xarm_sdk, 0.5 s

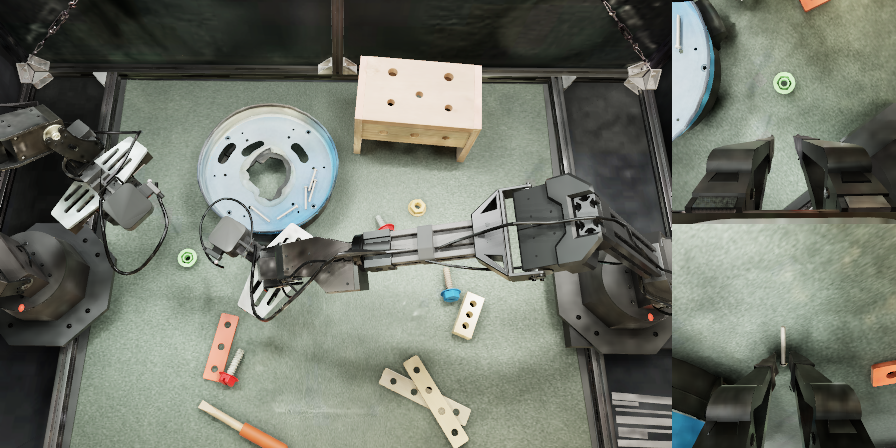R 17 105 12, 14 24 -96, -87 50 -1, 9. L 92 306 117, -17 -21 -96, -79 61 0, 15. Camera -181 -7 887, 32 0 -95, 2 -100 0
right.set_servo_cartesian([17.4, 104.8, 12.1, -179.7, 15.9, -119.9])
right.set_gripper_position(125)
left.set_servo_cartesian([92.3, 305.8, 116.6, 179.8, -15.8, -127.9])
left.set_gripper_position(227)

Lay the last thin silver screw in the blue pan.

right.set_servo_cartesian([19.9, 104.2, 17.2, -179.5, 15.6, -119.9])
right.set_gripper_position(0)
left.set_servo_cartesian([92.4, 305.7, 116.7, 179.8, -15.8, -127.8])
left.set_gripper_position(237)
